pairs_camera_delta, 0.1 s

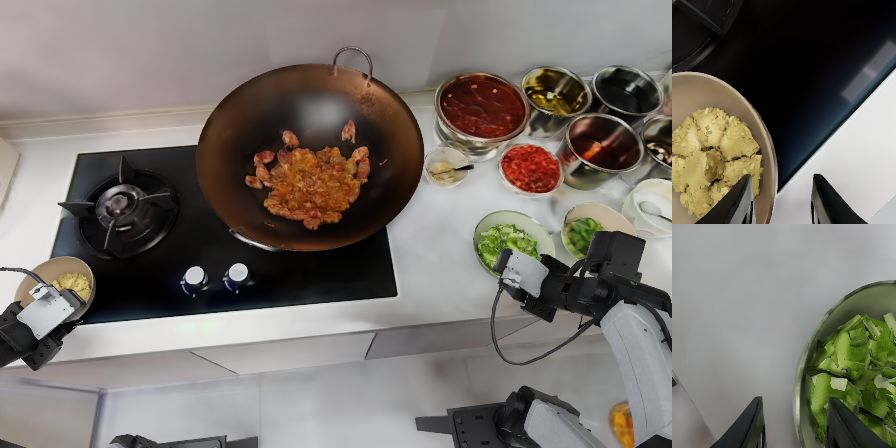R 329 106 725, -34 -3 94, 41 -90 12, 31. L -490 171 697, 12 -11 99, 72 69 0, 31. Camera 783, 0 -46 -89

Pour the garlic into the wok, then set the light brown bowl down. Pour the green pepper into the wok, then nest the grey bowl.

R: position x=+3 y=-5 z=+23 rotation rx=+0.7 ry=+1.9 rz=+0.3 grip=-1 | L: position x=-8 y=+1 z=+25 rotation rx=+0.1 ry=-1.2 rz=-0.3 grip=-1
